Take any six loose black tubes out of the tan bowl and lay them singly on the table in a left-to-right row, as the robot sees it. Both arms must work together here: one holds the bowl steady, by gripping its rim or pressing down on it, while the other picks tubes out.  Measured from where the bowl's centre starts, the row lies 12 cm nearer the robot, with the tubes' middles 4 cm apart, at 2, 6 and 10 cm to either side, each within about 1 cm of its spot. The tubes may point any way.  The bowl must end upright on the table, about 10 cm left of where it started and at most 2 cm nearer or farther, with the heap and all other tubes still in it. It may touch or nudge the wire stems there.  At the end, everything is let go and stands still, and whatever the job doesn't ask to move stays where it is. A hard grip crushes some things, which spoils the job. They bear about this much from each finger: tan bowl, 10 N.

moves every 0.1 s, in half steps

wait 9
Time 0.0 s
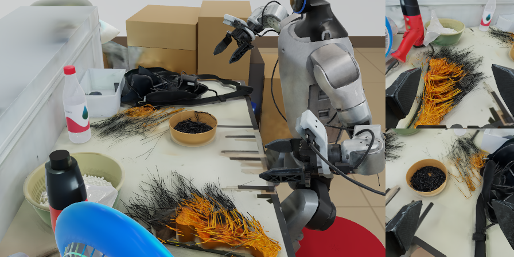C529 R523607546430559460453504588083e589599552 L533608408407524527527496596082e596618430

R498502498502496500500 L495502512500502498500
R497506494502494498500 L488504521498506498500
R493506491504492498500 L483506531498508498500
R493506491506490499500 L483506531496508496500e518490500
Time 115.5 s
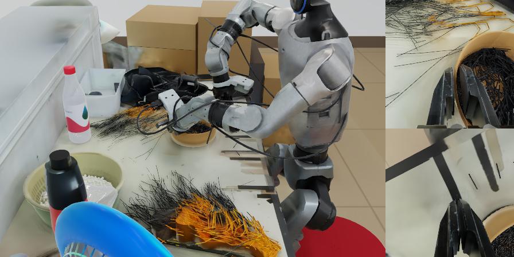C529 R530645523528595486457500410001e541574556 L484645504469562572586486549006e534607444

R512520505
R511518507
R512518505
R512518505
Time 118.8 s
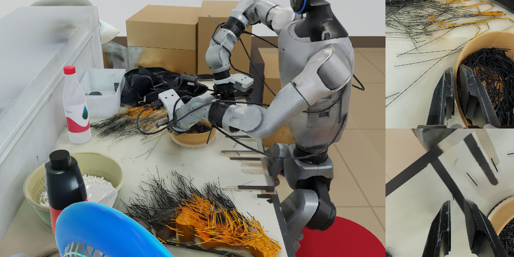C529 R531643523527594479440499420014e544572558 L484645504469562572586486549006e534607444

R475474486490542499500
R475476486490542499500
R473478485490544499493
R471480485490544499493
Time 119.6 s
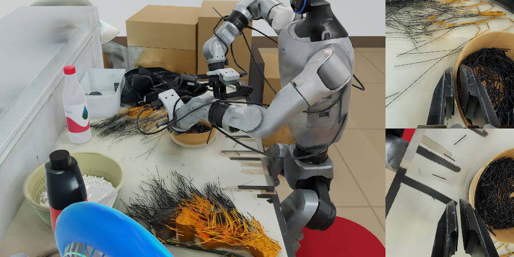C529 R522637519513590459409495459004e547568559 L484645504469562572586486549006e534607444

R465496489492544499500
R465496487492544499500
R465498487492544499500
R465498485490544499500e502512502
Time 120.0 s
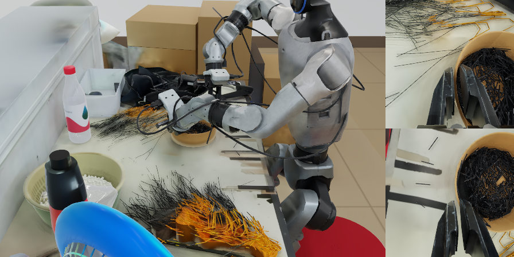C529 R518637517504589454402495482004e547568559 L484645504469562572586486549006e534607444

R465498487490542499500e502514502
R461494484492542501500
R457488484491542505500
R463492485492542501500
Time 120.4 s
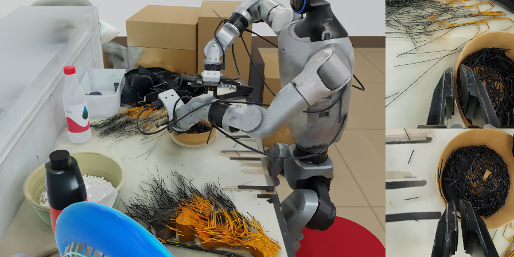C529 R512638515491586451401496511004e547571559 L484645504469562572586486549006e534607444

R463494487490542501500
R465496487492542499500
R463494487492542501500
R465496487492542499500
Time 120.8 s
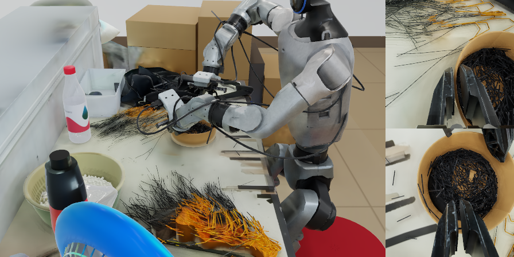C529 R508638513481585451406498533004e545572559 L484645504469562572586486549006e534607444

R463492487490542501500
R463492487490542501500
R461492486492538501500
R461494486494532501500
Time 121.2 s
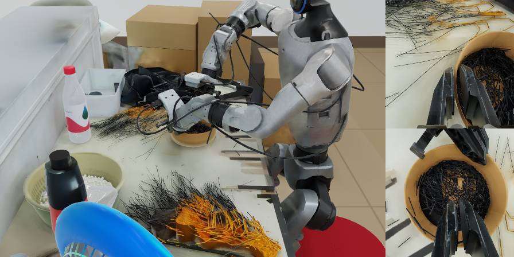C529 R502639510469583453418501557004e543575558 L484645504469562572586486549006e534607444

R465494491496524502500e490522495
R467498493498514504500e491524493
R469502493498506504500
R468504495499502506500
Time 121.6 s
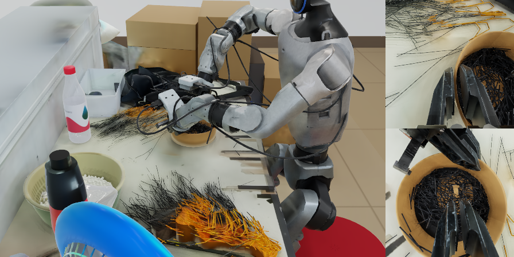C529 R499640508466583455423503563004e541579556 L484645504469562572586486549006e534607444

R470506497501502506500
R472504495501502506500
R476504496
R478502498
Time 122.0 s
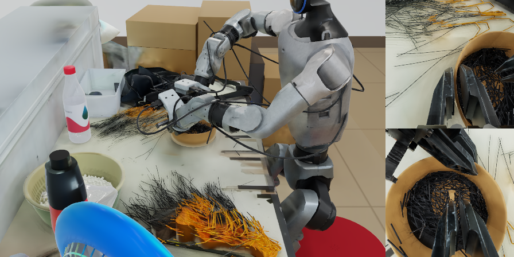C529 R496643507466583455423503564004e539581555 L484645504469562572586486549006e534607444

R482502498
R486504499
R488504499
R490502497
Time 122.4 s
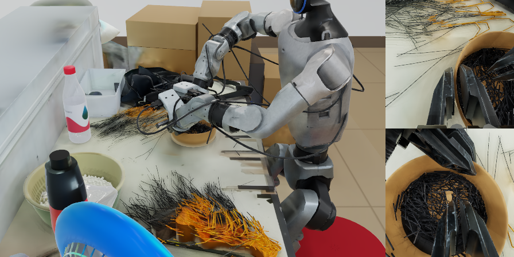C529 R495645507465583456423502564004e539583554 L484645504469562572586486549006e534607444

R490502497
R490502497
R490502497
R492502497
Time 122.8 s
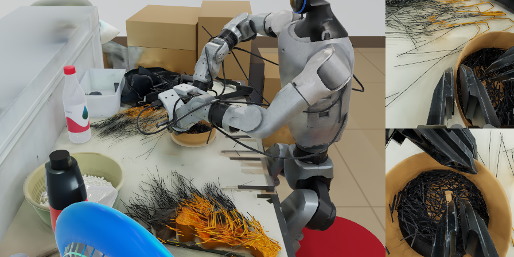C529 R495646507465583456424502564004e539584554 L484645504469562572586486549006e534607444

R492500497
R490502499
R490502497
R492504497
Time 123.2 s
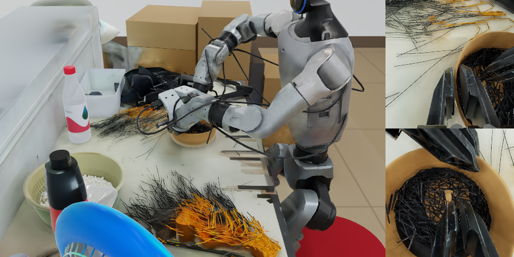C529 R495648507465583456424502564004e539585554 L484645504469562572586486549006e534607444

R492502497
R492500497
R490496497
R490494497
